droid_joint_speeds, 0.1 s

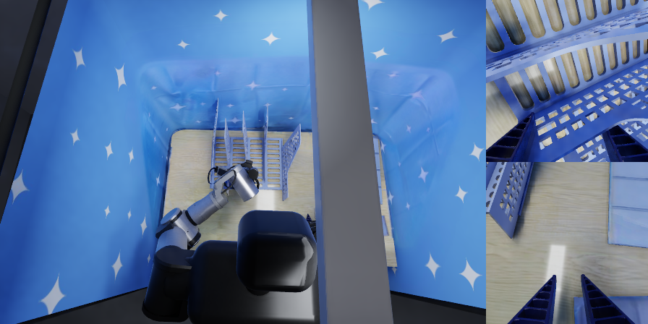R joints 40 -24 10 -140 -11 45 -84, 235 -251 73, 68 8 -73, 12 -99 0, 30. L joints -36 15 -40 -95 13 89 -37, 404 32 54, 37 -1 -93, 90 -25 36, 73. Camera 51 47 1318, 31 0 -95, 3 -100 1

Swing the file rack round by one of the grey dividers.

[-0.42, 0.80, 0.45, 0.06, 0.84, 0.82, 0.06, 0.71, -0.02, 0.27, 0.01, -0.33, 0.42, 0.03, 0.50, 0.30]
